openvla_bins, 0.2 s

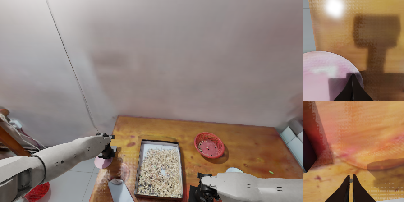R 214 481 708, -2 75 67, 96 21 -21, 4. L -254 345 921, 1 67 74, 100 5 -6, 0. Base. Camera 888, 1 -74 -67

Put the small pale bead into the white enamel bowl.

148 108 132 137 114 116 0 128 128 128 128 128 128 2 128 128 128
